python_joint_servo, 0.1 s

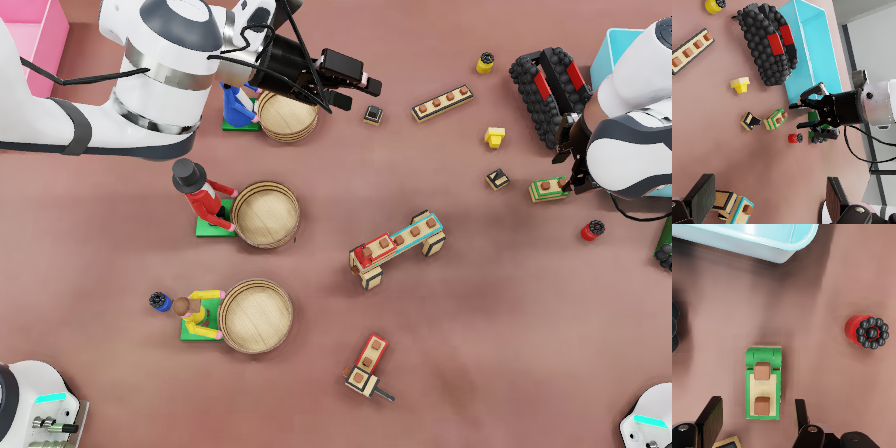R joints 6 5 13 -148 -4 153 103, 418 -372 85, 0 0 -100, -98 -19 0, 52. L joints -29 15 -15 -120 -90 143 48, 443 -11 265, 1 -86 -51, -28 -49 82, 77. Camera -4 -1 896, 36 3 -93, 3 -100 -2
right.servo_j([0.110, 0.085, 0.227, -2.586, -0.066, 2.664, 1.793])
right.gripper.move(0.052)
left.servo_j([-0.507, 0.254, -0.265, -2.086, -1.566, 2.503, 0.832])
left.gripper.move(0.077)

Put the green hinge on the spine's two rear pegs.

right.servo_j([0.105, 0.102, 0.226, -2.590, -0.071, 2.687, 1.794])
